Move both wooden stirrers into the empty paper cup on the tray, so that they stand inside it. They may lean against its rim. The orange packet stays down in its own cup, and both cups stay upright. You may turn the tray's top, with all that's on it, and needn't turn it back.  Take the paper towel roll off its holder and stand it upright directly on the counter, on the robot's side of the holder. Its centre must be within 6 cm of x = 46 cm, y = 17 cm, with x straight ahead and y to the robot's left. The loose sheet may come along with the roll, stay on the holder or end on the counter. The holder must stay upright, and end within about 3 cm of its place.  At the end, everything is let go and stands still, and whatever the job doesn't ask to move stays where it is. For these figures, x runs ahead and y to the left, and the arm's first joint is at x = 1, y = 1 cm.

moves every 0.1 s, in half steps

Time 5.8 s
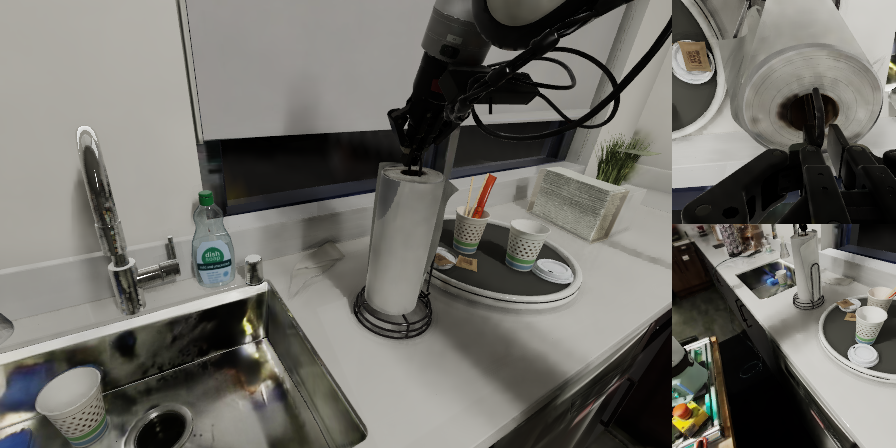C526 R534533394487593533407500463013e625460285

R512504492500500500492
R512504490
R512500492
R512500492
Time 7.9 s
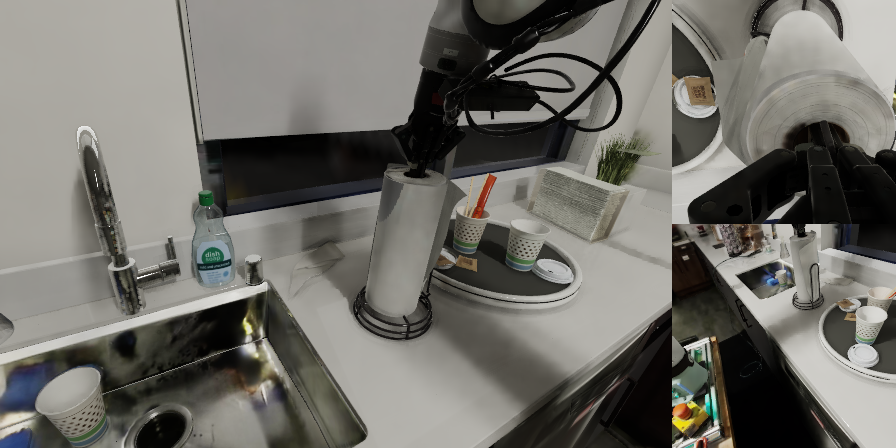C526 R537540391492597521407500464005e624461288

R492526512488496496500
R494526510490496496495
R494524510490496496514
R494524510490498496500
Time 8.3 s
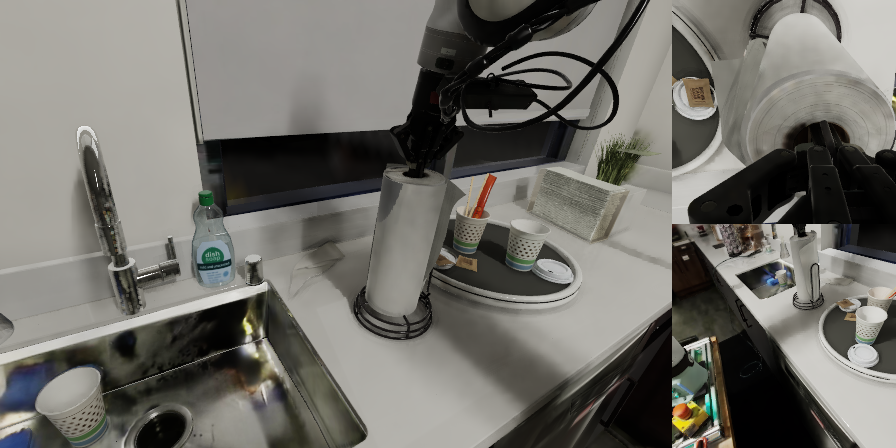C526 R537540391492598520407500464005e623462290

R494524510492498496500
R496524506494498498496
R496524502494498498500
R498524500
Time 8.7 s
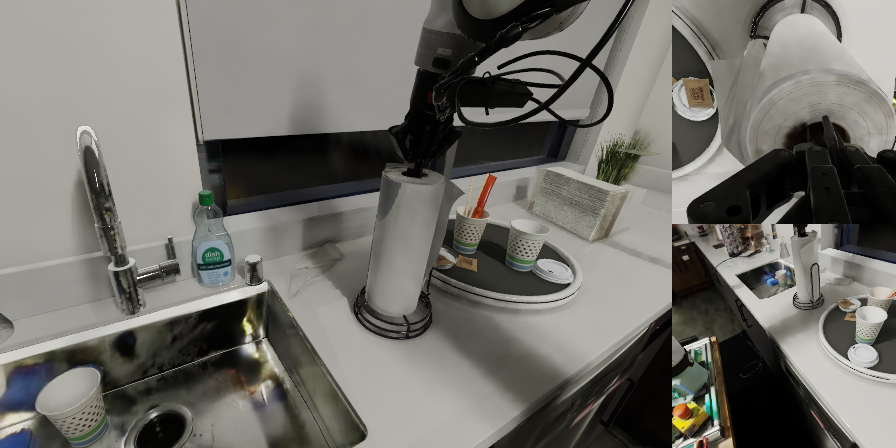C526 R537540392493598518407500464005e622463291

R498522502
R498522502
R498522502
R498522502
R498522502
R498522502
R498522502
R498522502
R498522502496500498531
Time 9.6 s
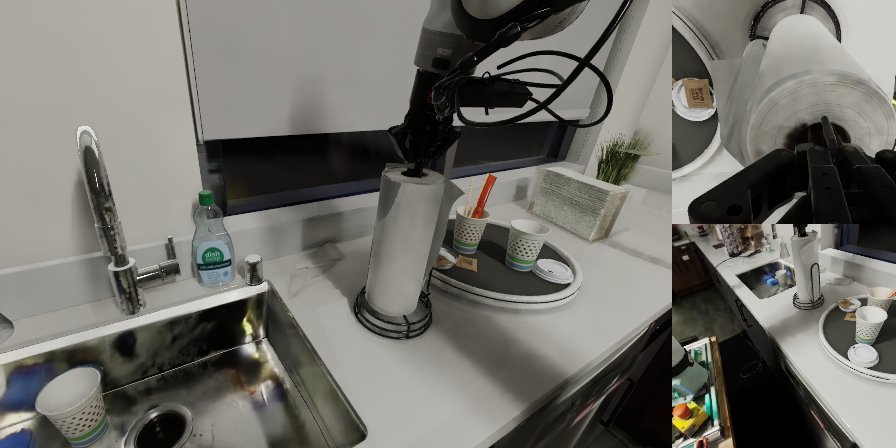C526 R537540392493598518407500463005e622463292

R498522502496500498531
R498522502496500498530
R498520500496498498529
R498520500496498498528
R498520500496498498528
R498520500496498498528
R498520498496498498528
R498520498496498498528
R498520498496498498528
R498502496496498498528
R500484494496498498528
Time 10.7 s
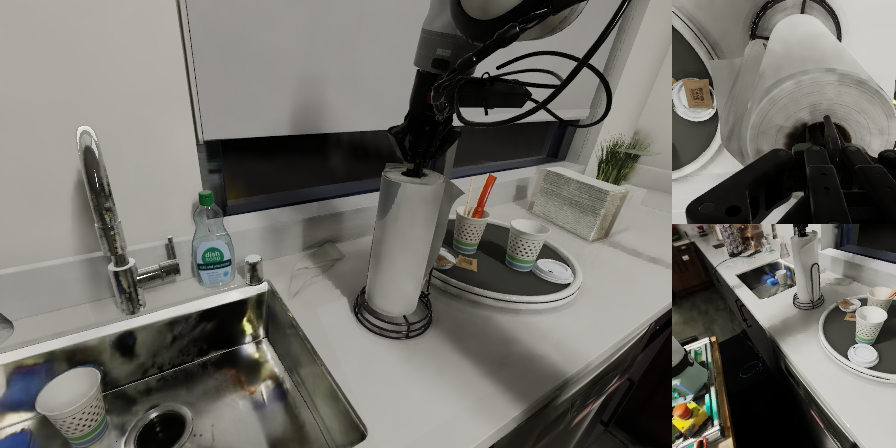C526 R537541393493598517407500464008e622463292

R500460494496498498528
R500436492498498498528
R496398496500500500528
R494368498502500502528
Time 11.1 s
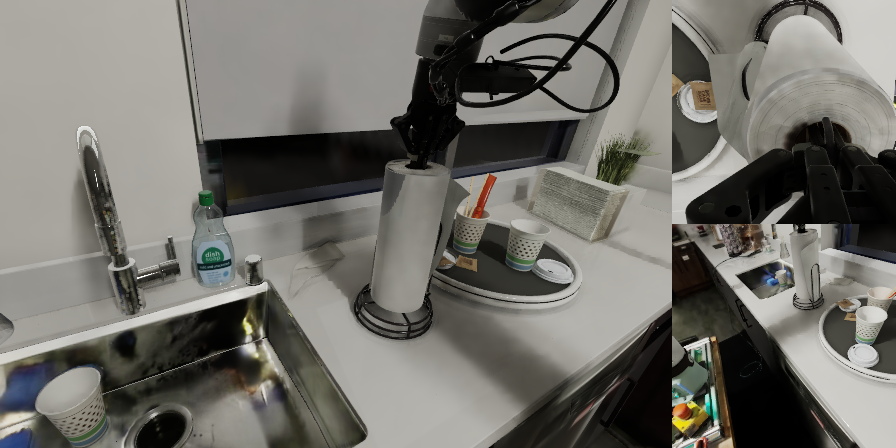C526 R538535392495599515407501464010e622463292

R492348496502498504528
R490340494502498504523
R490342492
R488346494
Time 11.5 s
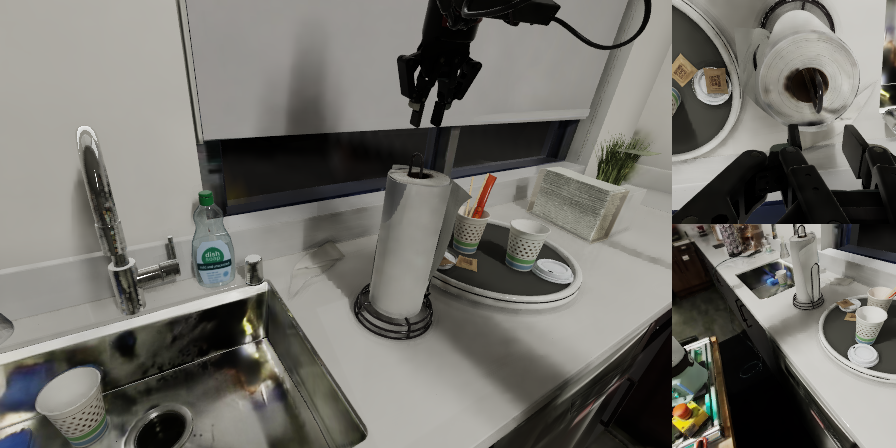C526 R539514392495599516407501464035e622463292

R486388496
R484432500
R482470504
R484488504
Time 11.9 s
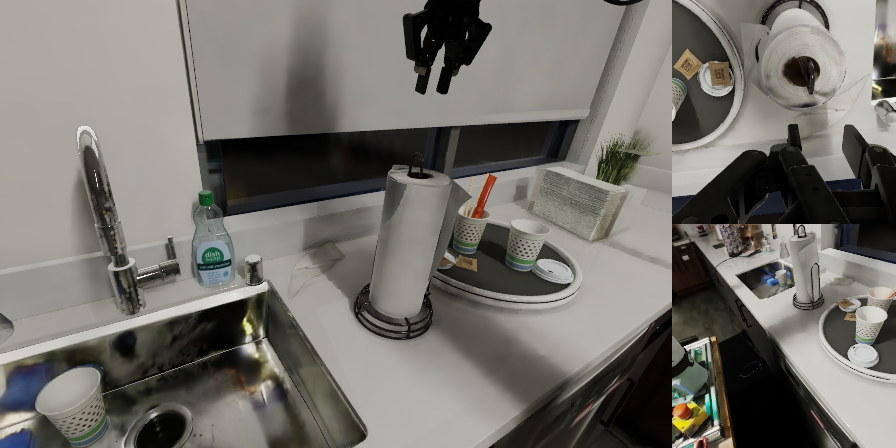C526 R538505392494599516407500464035e621464293

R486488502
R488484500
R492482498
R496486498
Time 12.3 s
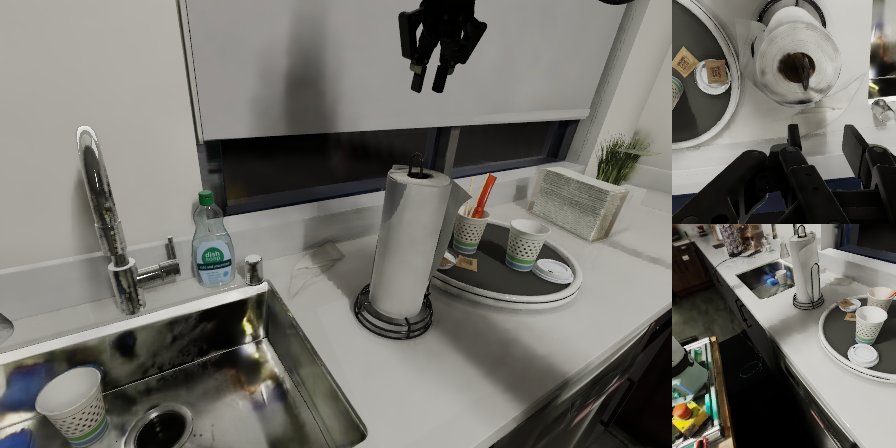C526 R537504392493599516407500463035e620464294

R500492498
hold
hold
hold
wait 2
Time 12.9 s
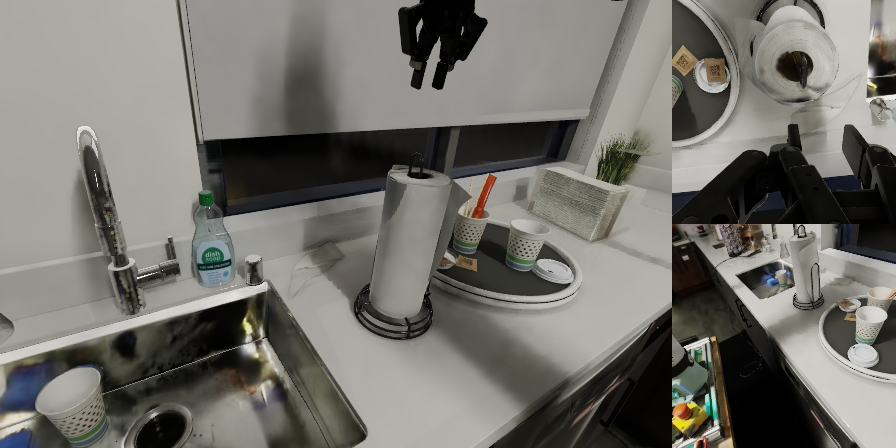C526 R537503392493598516407499463035e620464294

R514528506510502508514
R526556510518502516514
R532562510520502518511
R550576500524502522500
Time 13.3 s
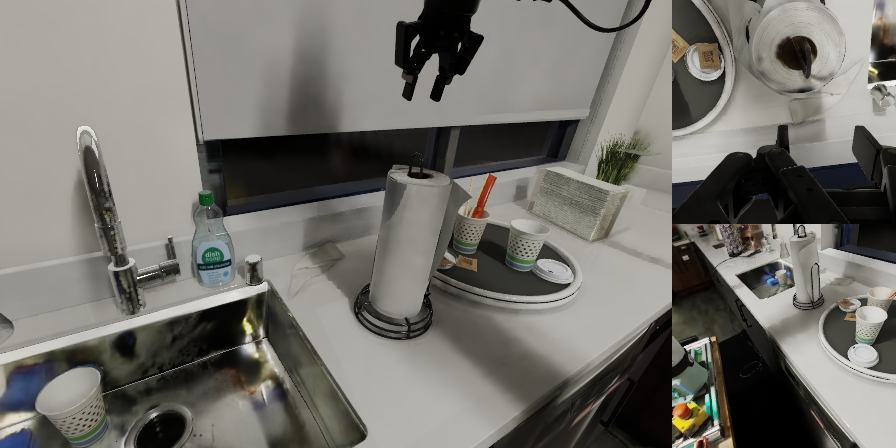C526 R536508395489597522407497463050e622463291

R560578494528502528500
R560568488526502526500
R564576484524504524500
R562580484524504524500
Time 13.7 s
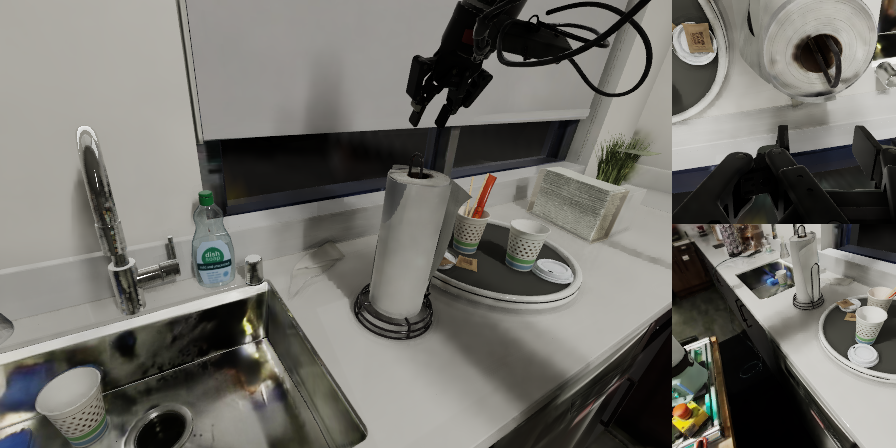C526 R541519398477591534408490463050e629459281

R554570484522502520500
R544572482516502514500
R536562482510502510500
R526548484508502508500
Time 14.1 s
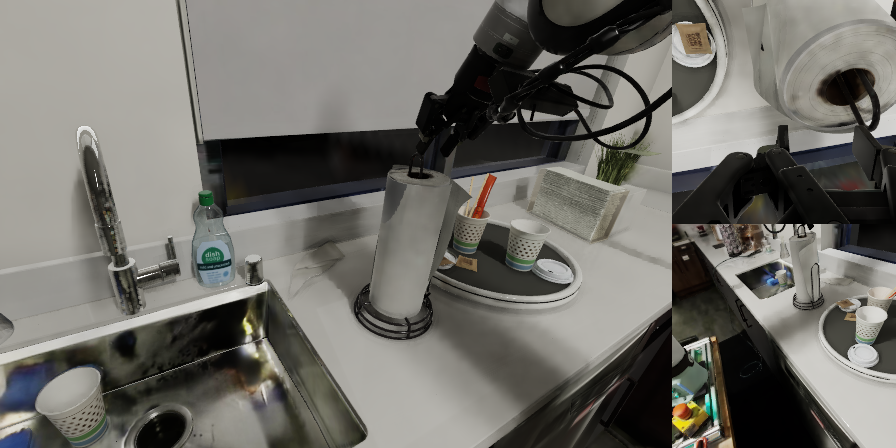C526 R545531397472587540408488462050e632457276

R520540488506502506500
R518532492504502506500
R516528494504502506500
R514520496504502506500
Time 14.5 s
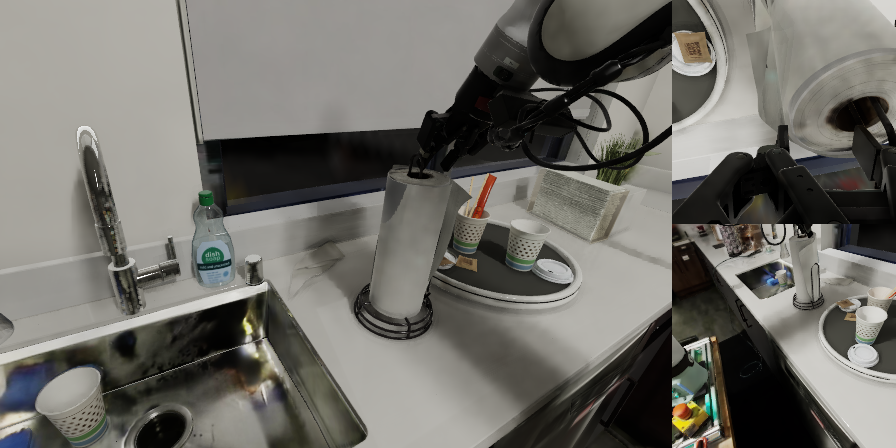C526 R546536396472587540408487462050e632457276

R514518498508502498500
R514518500510500490500
R514516500512502484500
R504512498512504486487
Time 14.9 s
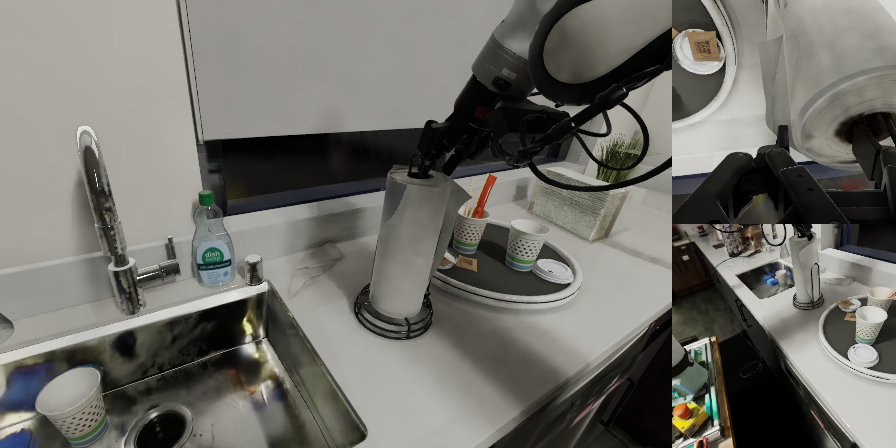C526 R547539396475587542408493461050e632457276

R498508494510504486487
R500506494506504492490
R504504496504506496500
R508504500500506498500
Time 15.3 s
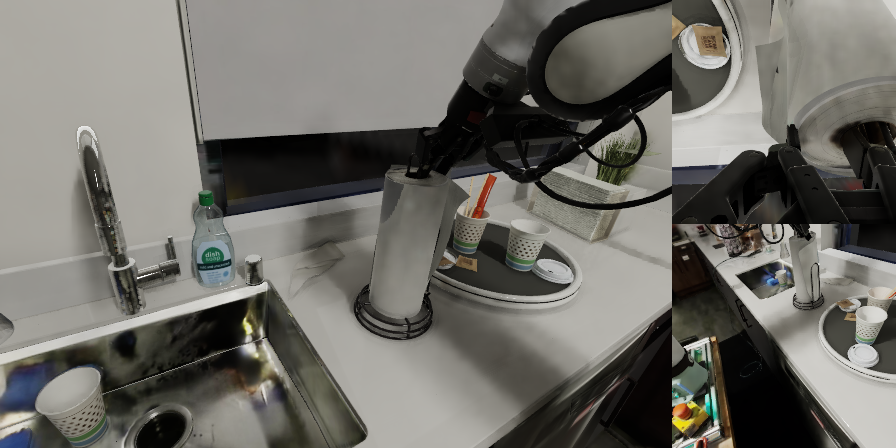C526 R545539395480587546408500460037e631458276

R510504500
R510504500
R508504500
R508504500
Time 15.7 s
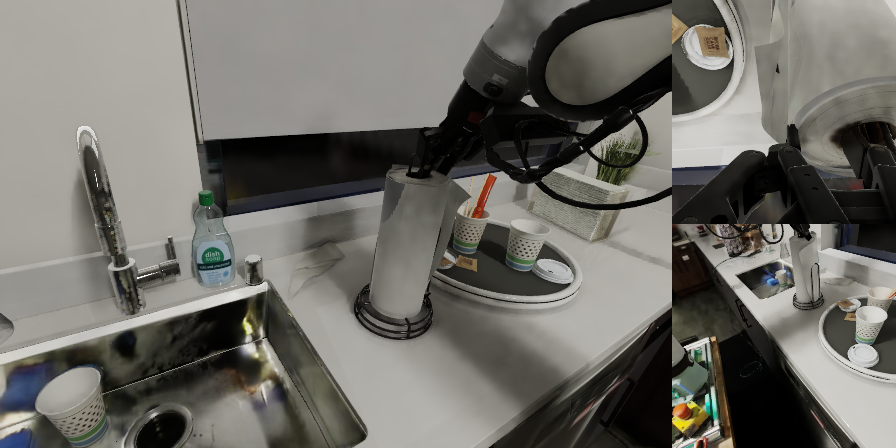C526 R546539396481587546408500461037e631458276

R506504498
R504502498
R504502498
R504502498
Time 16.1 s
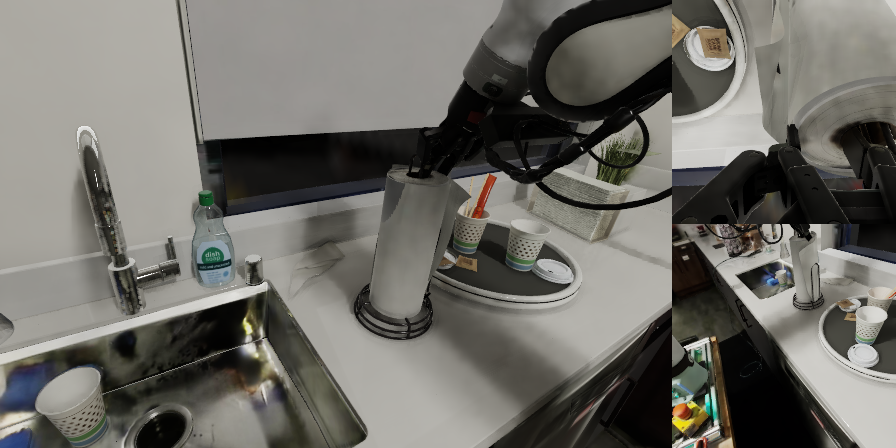C526 R546539396481587546407500462037e631458276

R502502498
R502502498
R502502498
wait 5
R502502498500500500463
R502502498500500500463
R502502498500500500463
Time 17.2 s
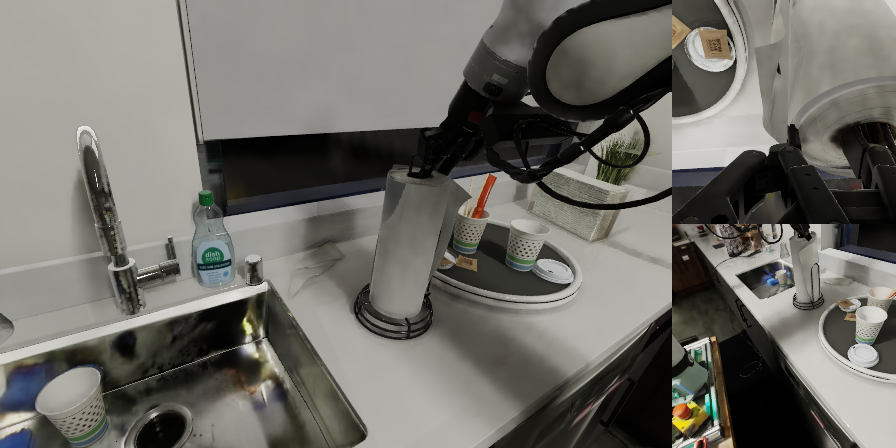C526 R546539395481587546407500462036e631457276

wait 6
R500482494
R498460490
R496420490
R492378490
R486338496
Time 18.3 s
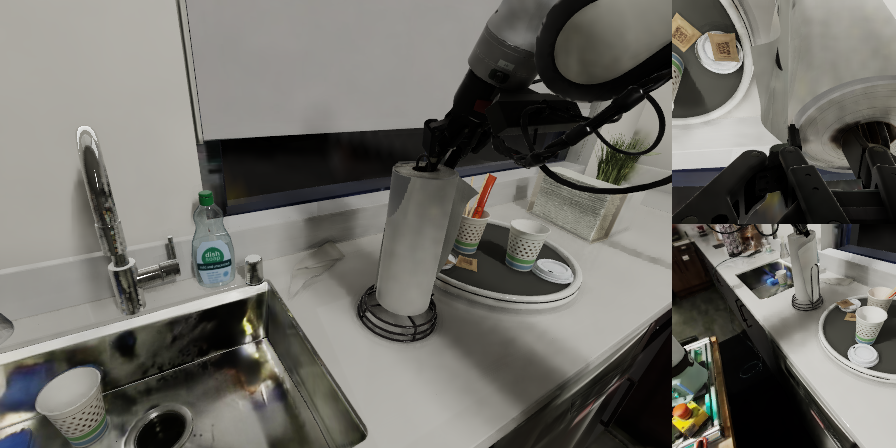C526 R548533394484588545407502464035e632457274

R480360500504496506490
R478356500504494506490
R476354502502494506490
R474338504500492506490
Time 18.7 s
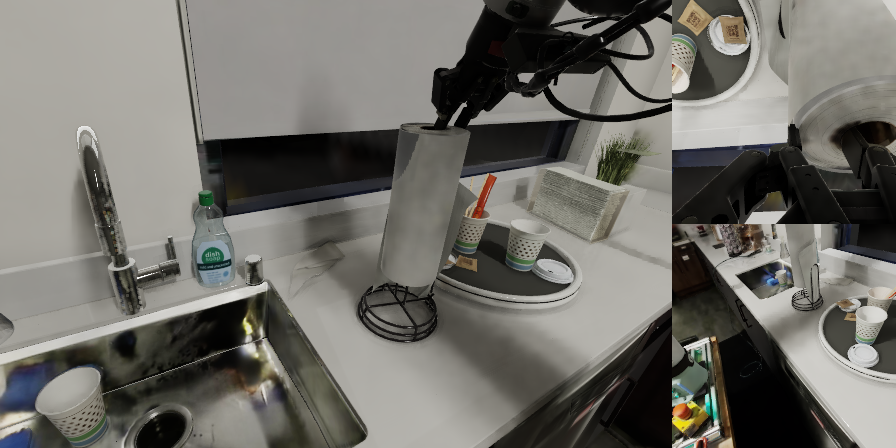C526 R549516393485587546406502466035e634457270

R474366506502492506490
R474404508502492506490
R474444506502492506490
R474466506500492506490
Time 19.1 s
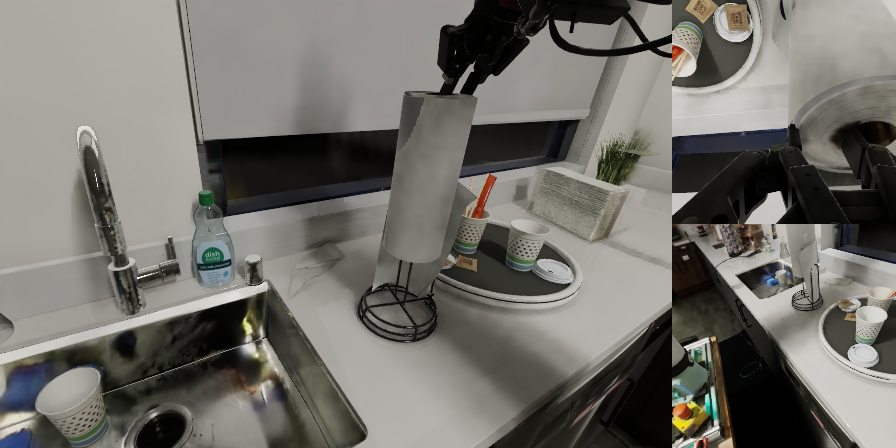C526 R549505393485587547406503466035e634457269

R474470508500492506490
R474470508500492506490
R476472508500492506490
R484480508500496504490
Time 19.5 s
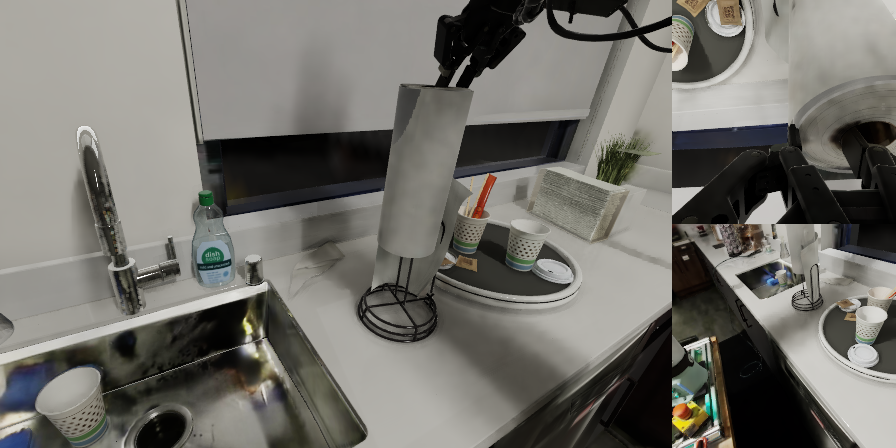C526 R546503393482587546407501463035e634457270

R492490508
R496496506
R496498504
hold
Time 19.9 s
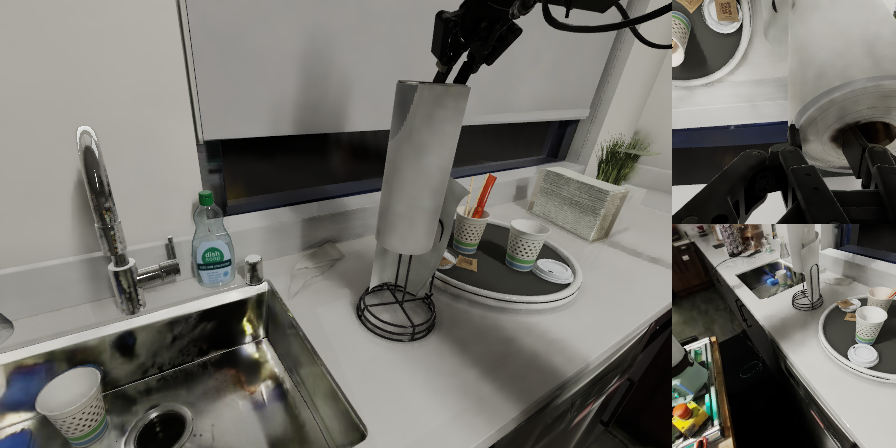C526 R545502394481587546407500462035e634457271

hold
hold
hold
R502452498
R502406498
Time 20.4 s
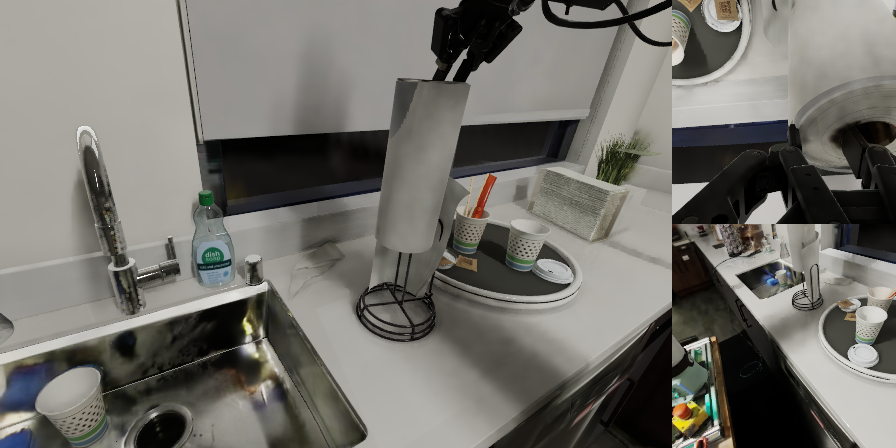C526 R545499394481587546407500463035e634457271

R502364498
R500344498
R498342502
R496346506
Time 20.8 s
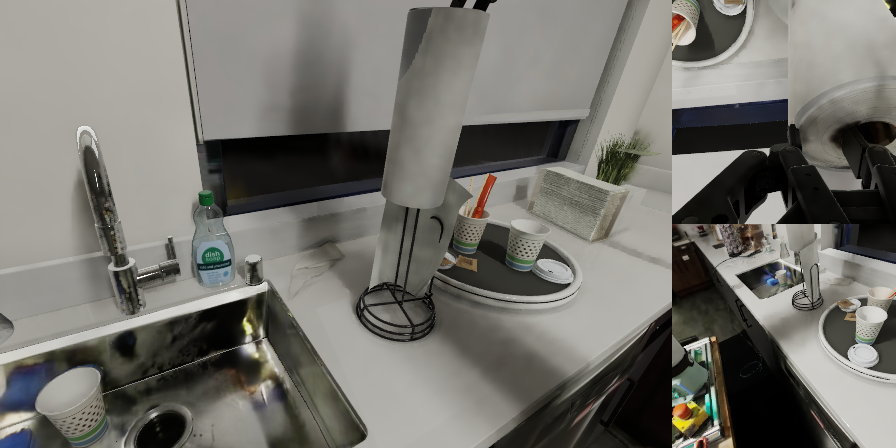C526 R546476392481586547407500463035e633457273

R494350510
R494352514
R508394492
R524434472
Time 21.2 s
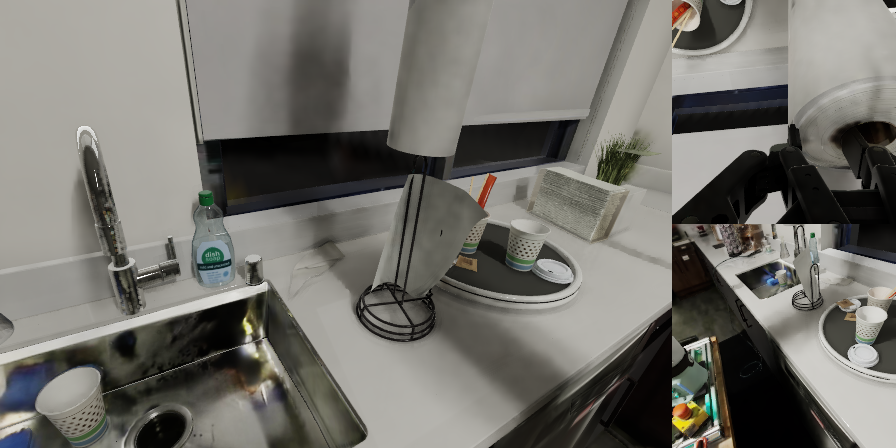C526 R547456390480586546407498462035e629458280

R538470454
R550494436
R559510420
R569524408
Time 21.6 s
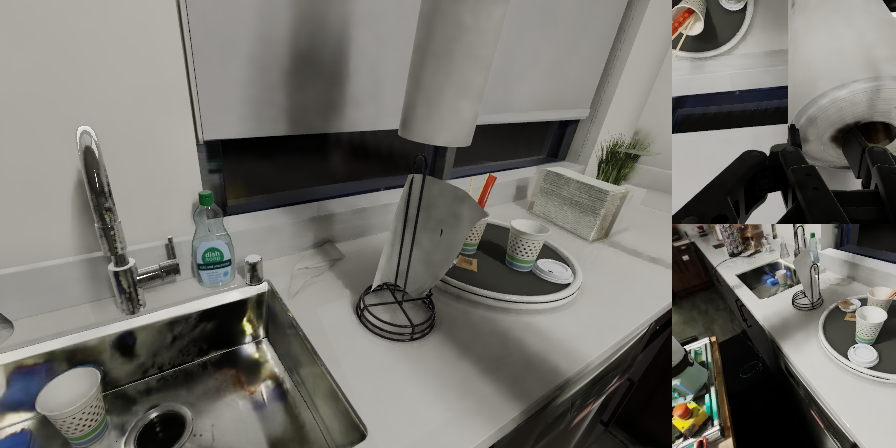C526 R550452382479587546408498462035e631457275

R563528426
R564544430
R562560434
R562574434
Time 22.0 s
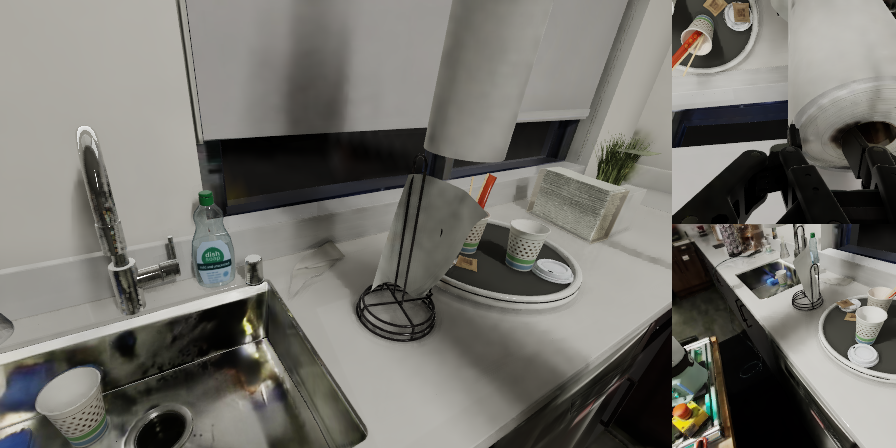C526 R557455372480587544408499462035e638456263

R550564448
R544576456
R538588464506500500490
R534604468
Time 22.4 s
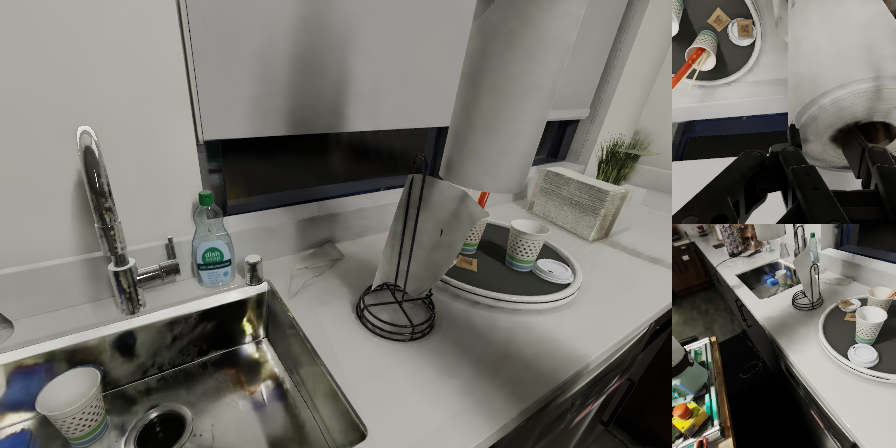C526 R562463366481588544408499462035e644457253

R530588476
R526592480
R522596484
R520606488
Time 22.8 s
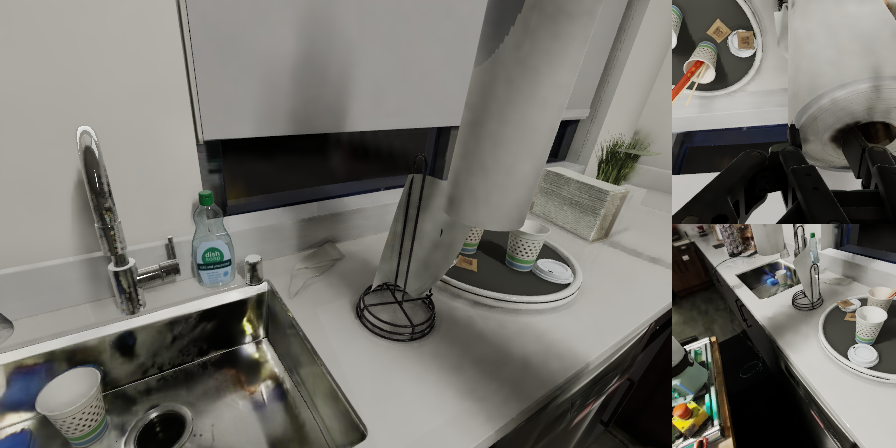C526 R563475363481588544408500462035e648459246

R518588490
R518590490
R516592488
R516602488506502502490
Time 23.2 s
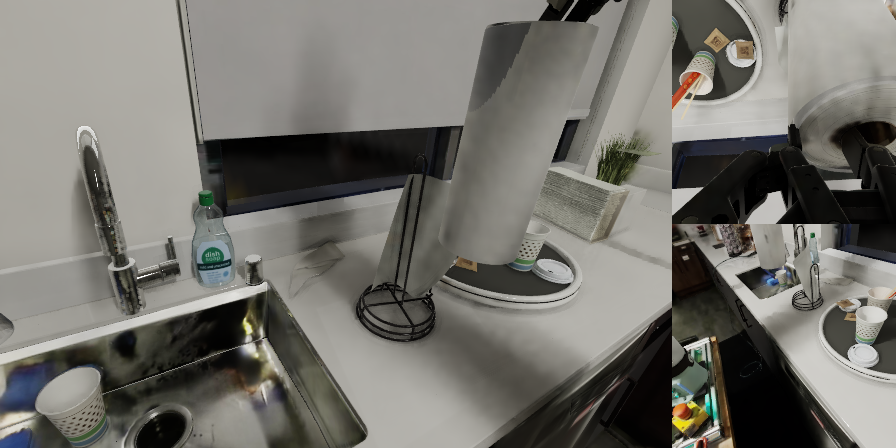C526 R564487363481588544408500461035e650460243

R516586488
R516588488506502502490
R516592486506504502490
R514602486506504502490
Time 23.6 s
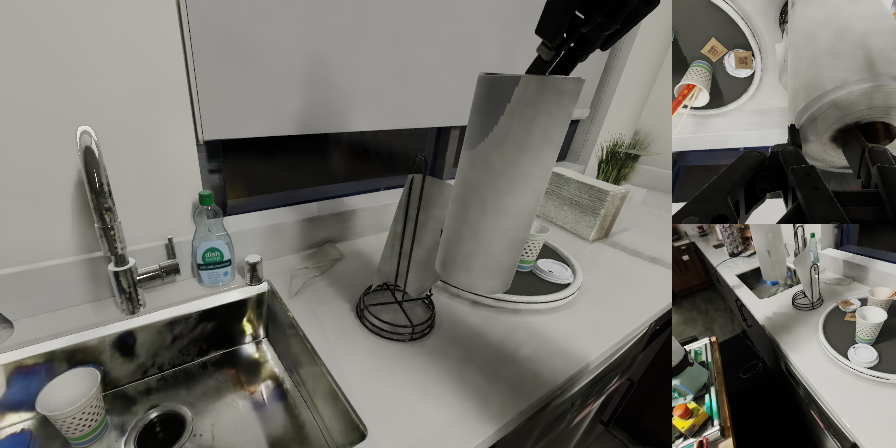C526 R565499362481588544408500461035e651461240

R514584486504504502490
R514586486504504502490
R514588486506504504490
R512598486506504504490
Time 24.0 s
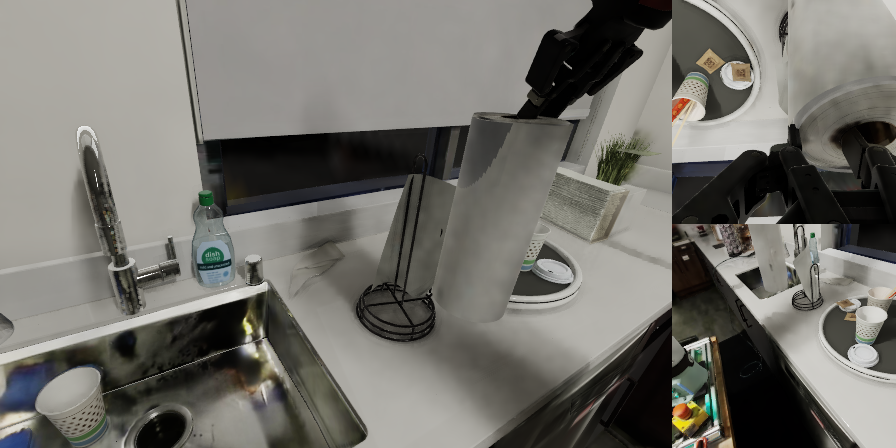C526 R565511362481588544408500460035e652461239

R512582486506506502490
R514586484506506502490
R512588486506506502490
R514598488506506502490
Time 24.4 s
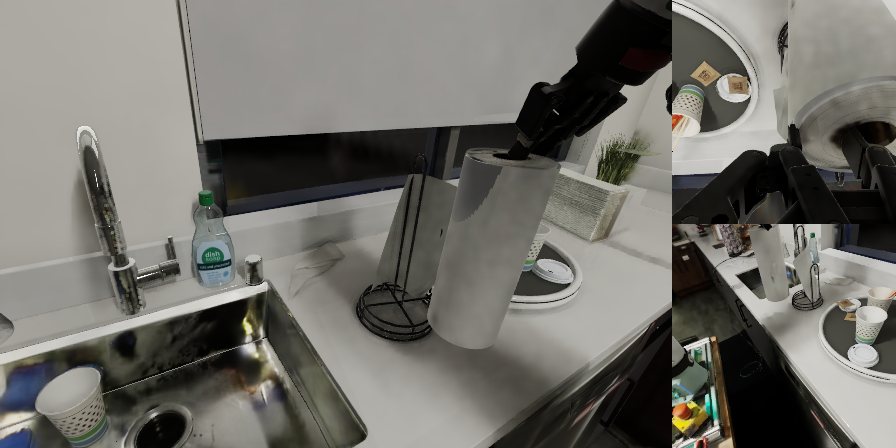C526 R565523361481588544408500460035e652462238

R514580488506506502490
R514580492506504502490
R512576494506504502490
R512574496506504500490
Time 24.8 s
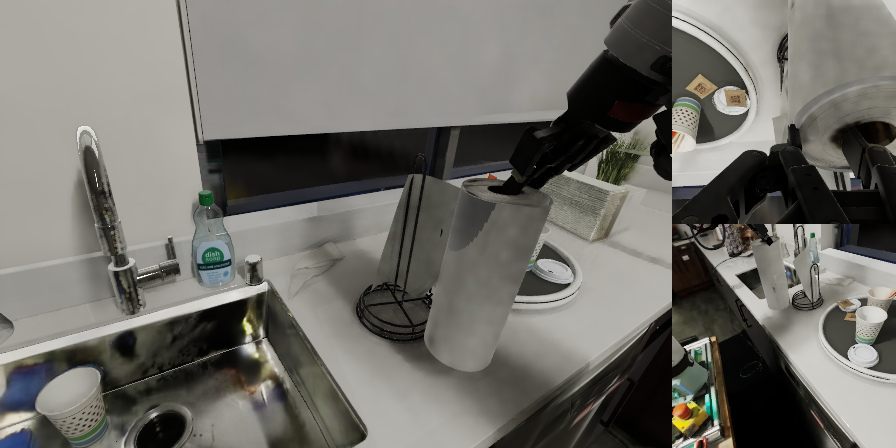C526 R566534360480587544408499460035e652462238

R510570498504506500490
R510562500504506500490
R510550502504506500490
R512542504506504500490
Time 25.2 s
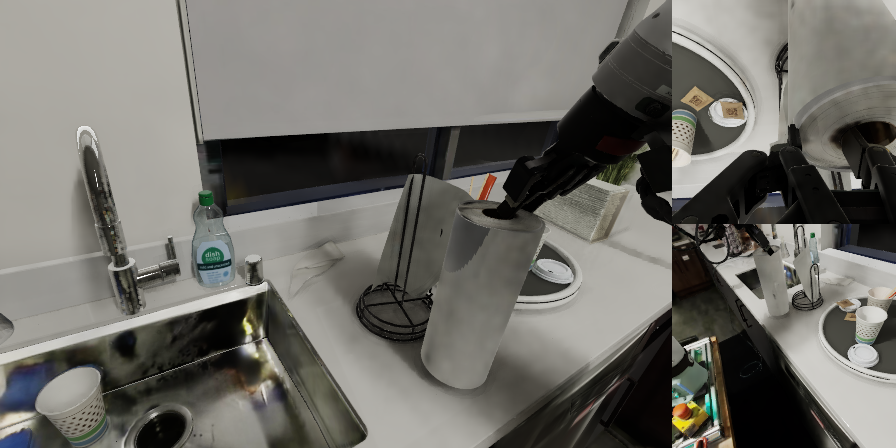C526 R565541359480588544408499460035e651461240

R512536504506504500490
R512532504506506500490
R512532504506506498490
R512532504506506498490
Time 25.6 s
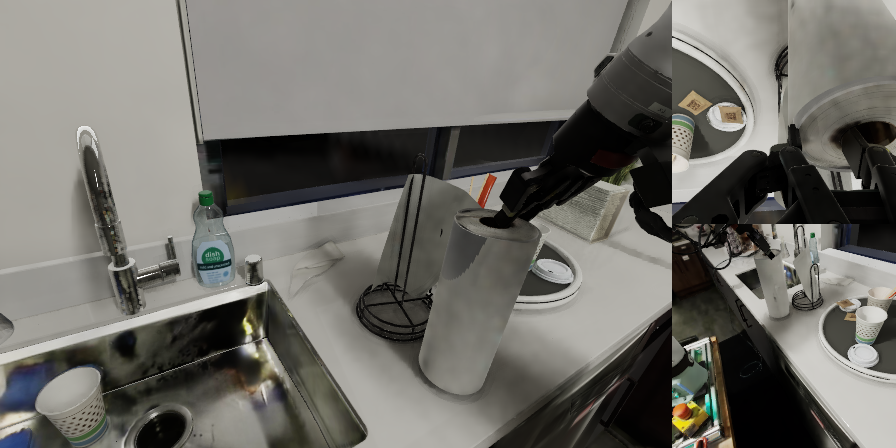C526 R565545359480588544408498460035e650461241

R514532504506504498490
R514526504506504500490
R514520504506504500490
R514514504506504498490
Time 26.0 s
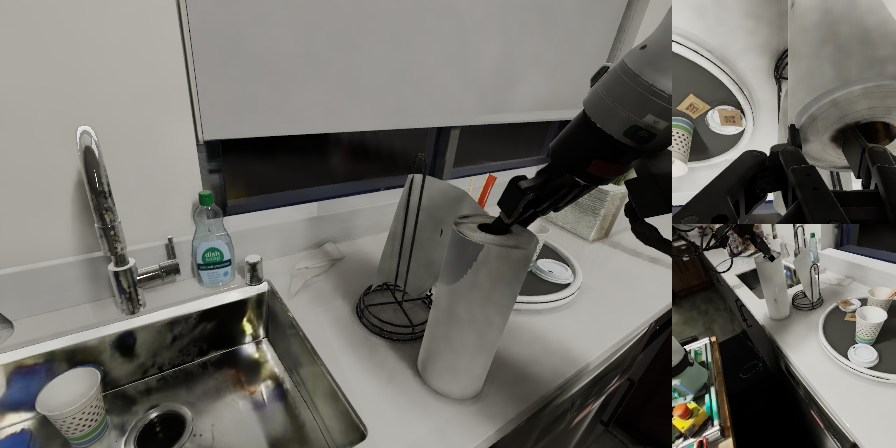C526 R565547359480588544408498460035e649460241

R514512504506504498490
R514512504506504498490
R514510504506504498490
R510506502
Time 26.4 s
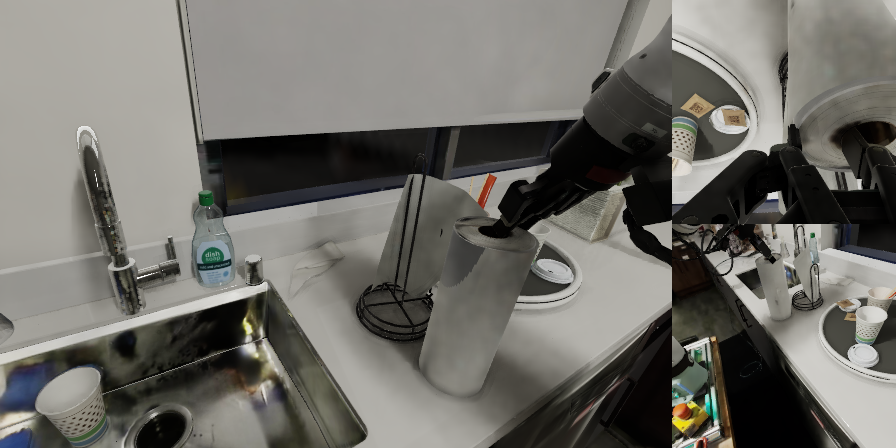C526 R566548360480587545408499461035e649460241

R506502500
R506502498
R506502498
R506502498
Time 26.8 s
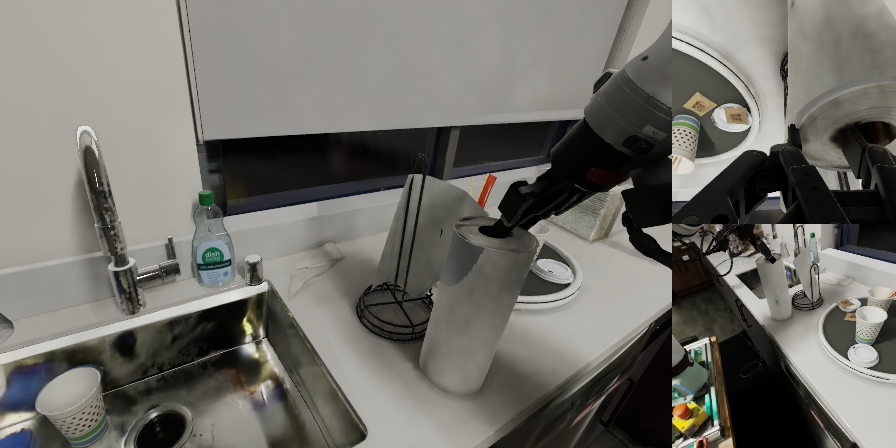C526 R566548360481586547407500462035e648461240

R506502498
R504502498
hold
R502502498498500500514
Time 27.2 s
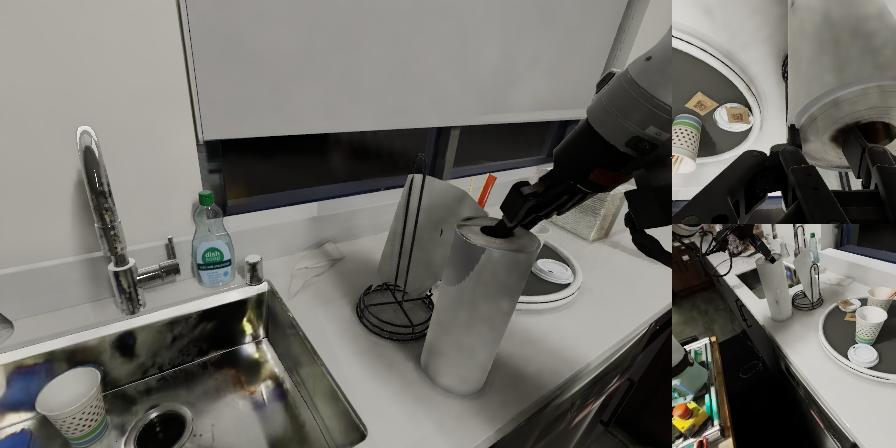C526 R567548360481586547407500462035e649461240

R500502498498500500511
R500502498498500500511
R500500498498500500505
hold
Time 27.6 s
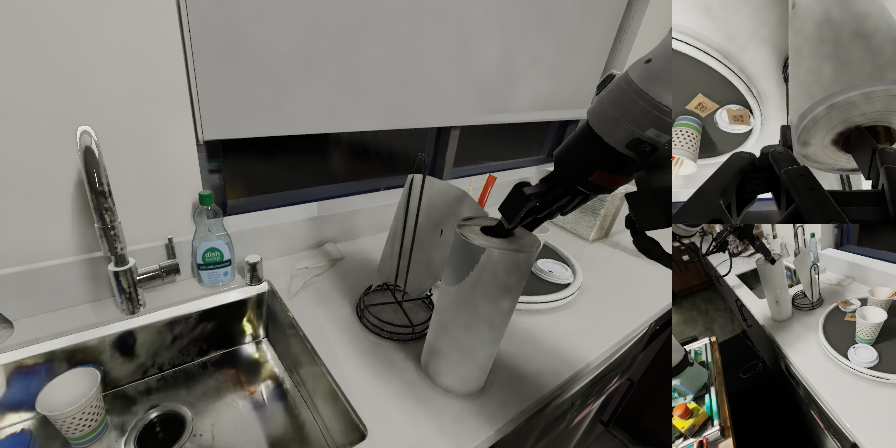C526 R567548359481586547407500462046e649461240

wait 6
R498468500
R498438500
R496410500
R494398498
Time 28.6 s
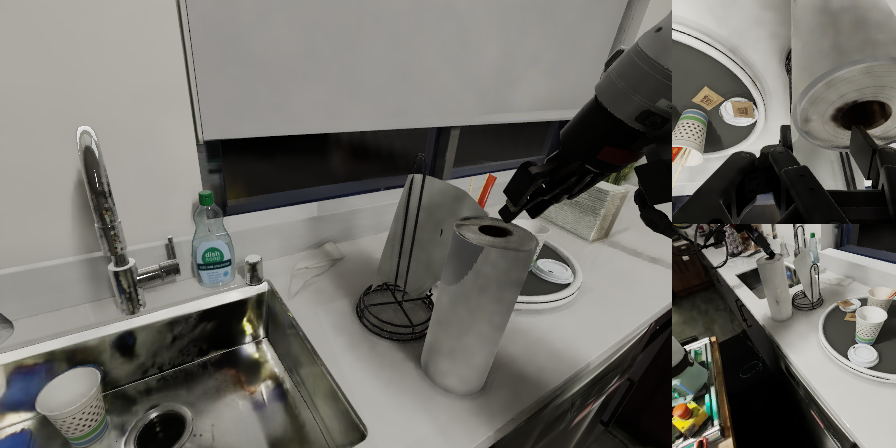C526 R568540360482586547407500464046e650462238

R492424496
R492458494
R492486496
R492502498
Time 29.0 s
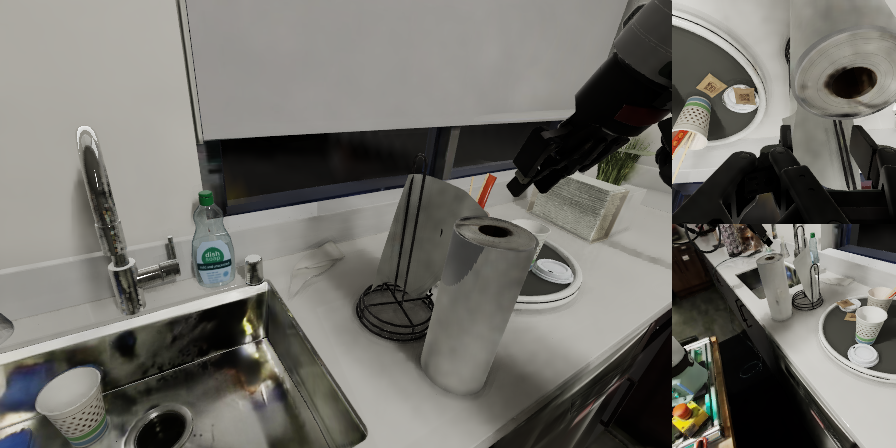C526 R568533360482586548407500464046e652463235

R492504498
R492504500
R492504500
R494502502
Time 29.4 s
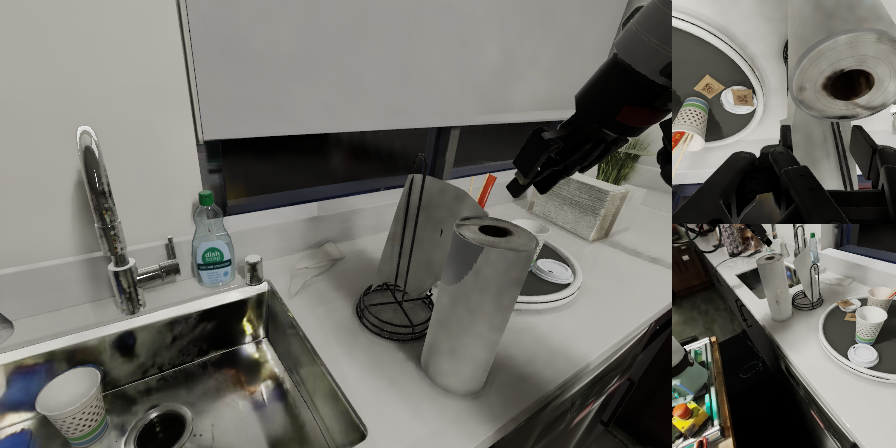C526 R568533359481586547407500463046e652463235

R494502502
R496500502
hold
hold
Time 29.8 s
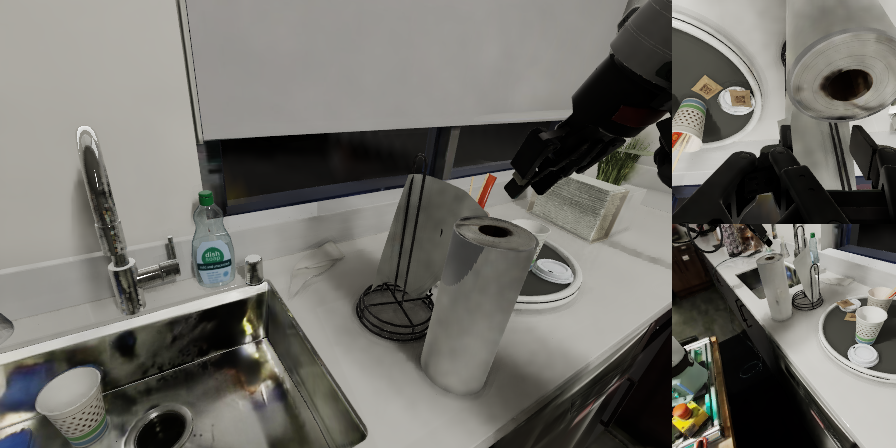C526 R567533359481587546407500462046e652462236

hold
hold
hold
R518496524500500502486
R534492548500500506486
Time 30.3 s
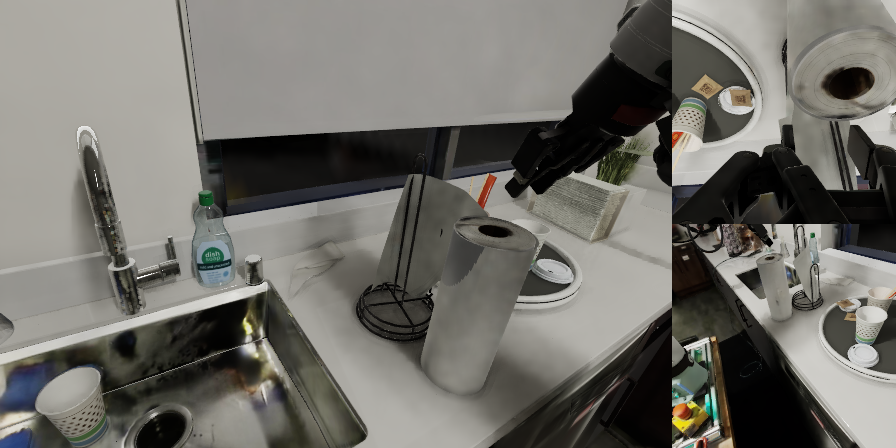C526 R568533360481587546407499462038e652462237

R548488570502500508489
R538490562502500508500
R536490566504500508500
R534488572504500508500
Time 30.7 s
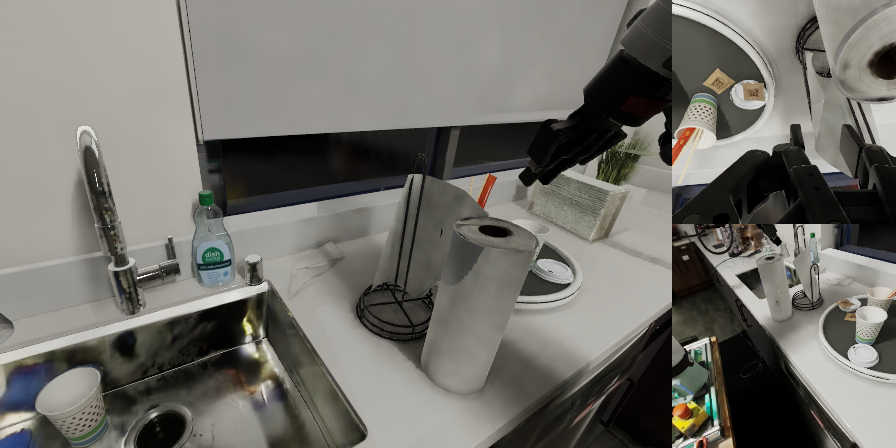C526 R575531369478587545407496463032e653461240

R543486580504500510500
R532488566504500508500
R532490572504500508500
R533490574506500510500
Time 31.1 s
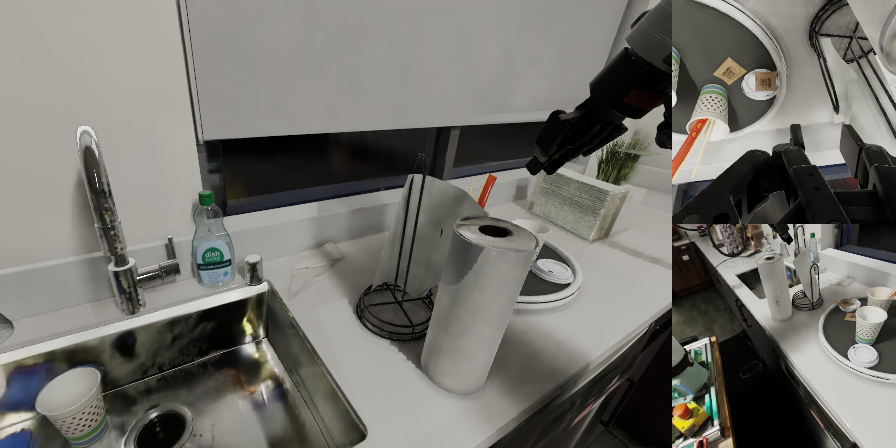C526 R582530378475586545407493463032e653460245

R537490584506500510500
R528492568504500508500
R526496572504500508500
R527496578504498508500
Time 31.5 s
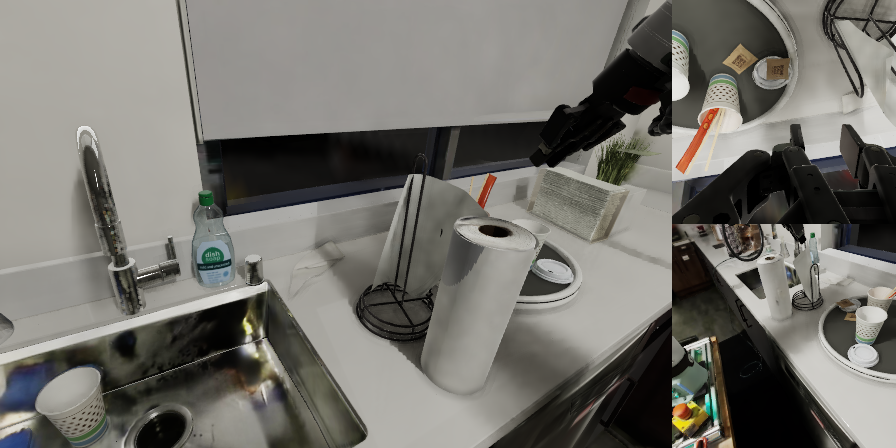C526 R589529388472585545408489463032e653458251

R531498590506498510500
R525498574506500508500
R525502578506500506500
R523504582506500506500
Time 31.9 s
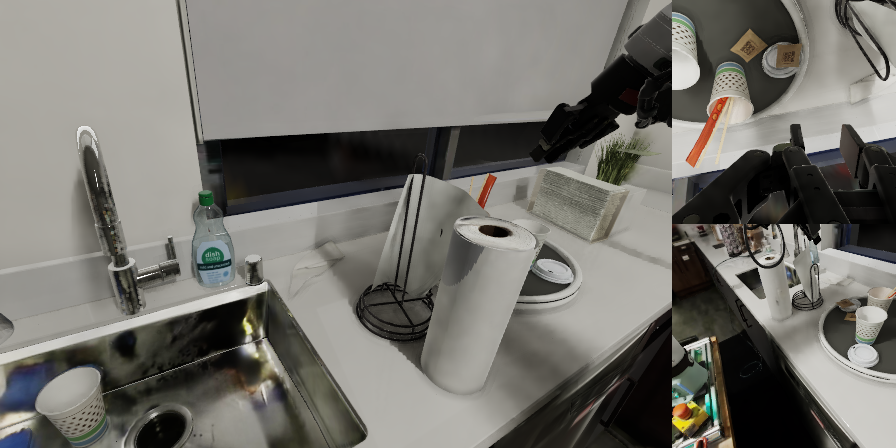C526 R594530398468584544409485462032e652457259

R527506592506500508500
R523506578506502506500
R525510584506502506500
R523512588506502506500
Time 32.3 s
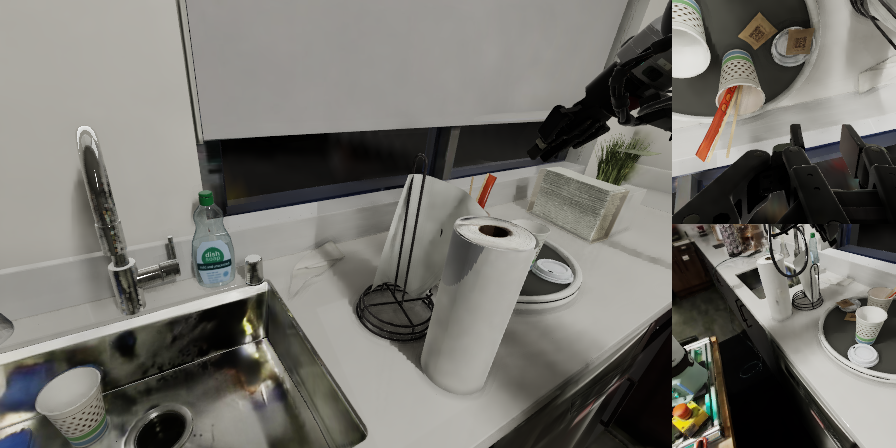C526 R598532408465582544409482462032e650457267

R527514596506502506500
R523510580506502504500
R525512584506502502500
R525514588504502504500
